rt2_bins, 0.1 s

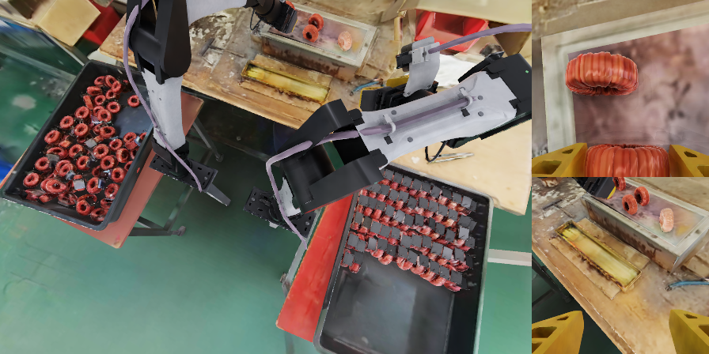R 290 -260 267, 60 62 -51, 71 -70 -2, 54. L 537 56 136, 63 -16 -76, -23 -97 2, 50. Camera -77 -168 654, 23 12 -96, 41 -91 -1

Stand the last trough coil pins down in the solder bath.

0 128 128 128 128 128 128 110 128 128 128 127 127 128 236
